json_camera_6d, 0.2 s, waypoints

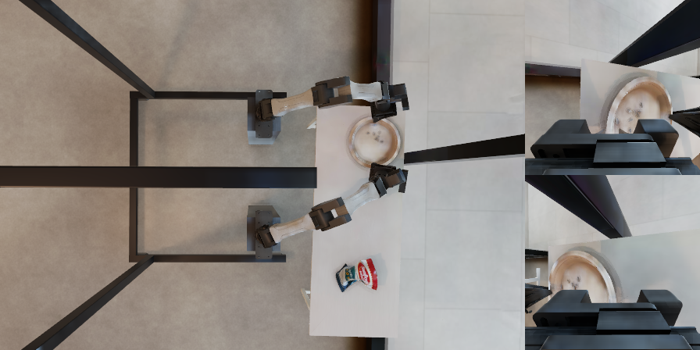R 475 -33 1981, 32 -36 88, -2 92 39, 27. L 477 -243 1979, 31 39 87, 1 91 -41, 27. Camera 1998, 2 0 -100
{"right": {"position": [0.475, -0.033, 1.981], "rotation": [0.948, 0.146, -0.284, -0.025, 0.921, 0.389], "gripper": 0.027}, "left": {"position": [0.477, -0.243, 1.979], "rotation": [0.952, -0.132, -0.277, 0.006, 0.910, -0.414], "gripper": 0.027}}

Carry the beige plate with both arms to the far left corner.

{"right": {"position": [0.474, -0.030, 1.971], "rotation": [0.950, 0.141, -0.280, -0.020, 0.918, 0.396], "gripper": 0.033}, "left": {"position": [0.476, -0.247, 1.972], "rotation": [0.953, -0.138, -0.271, 0.016, 0.912, -0.409], "gripper": 0.033}}
